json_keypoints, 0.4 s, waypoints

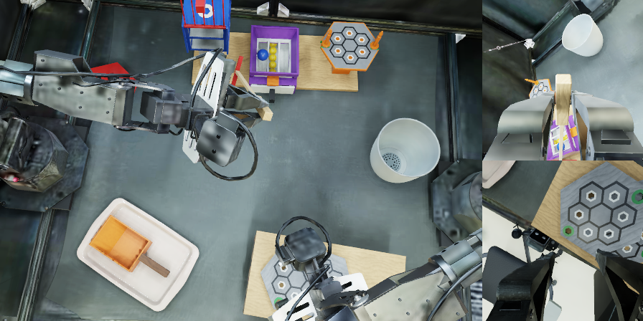R -233 -79 173, 4 26 -96, 47 -86 -21, 42. L 43 13 314, 26 -80 -53, -72 21 -67, 13. Camera -225 24 916, 29 2 -96, 10 -99 1
{"right": {"points": [-238.0, -110.8, 288.6, -247.4, -52.6, 179.6, -218.6, -105.8, 166.3]}, "left": {"points": [11.7, 110.0, 378.2, 31.4, 16.9, 303.2, 55.2, 10.0, 325.4]}}

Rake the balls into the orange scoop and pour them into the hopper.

{"right": {"points": [-269.5, -138.7, 289.2, -278.7, -98.5, 172.3, -257.0, -156.5, 167.2]}, "left": {"points": [29.9, 67.8, 375.8, 50.2, -38.1, 322.1, 66.2, -39.1, 334.0]}}
